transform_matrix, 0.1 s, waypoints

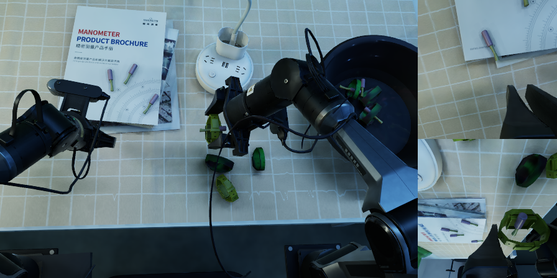R 258 -76 138, -4 47 -88, -100 -7 1, 61. L 256 179 91, 28 0 -96, -19 -98 -6, 19. Camera 5 -1 851, 31 -8 -95, -1 -100 9
right matrix: 0.053 -0.998 -0.044 0.258 -0.879 -0.068 0.472 -0.076 -0.474 0.014 -0.880 0.138; gripper: 0.061
left matrix: 0.942 -0.193 0.276 0.256 -0.202 -0.979 0.004 0.179 0.270 -0.059 -0.961 0.091; gripper: 0.019

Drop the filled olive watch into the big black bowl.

right matrix: -0.193 -0.978 0.084 0.274 -0.851 0.209 0.482 -0.196 -0.489 0.021 -0.872 0.149; gripper: 0.051
left matrix: 0.892 0.246 0.380 0.286 0.218 -0.969 0.115 0.189 0.397 -0.020 -0.918 0.087; gripper: 0.024
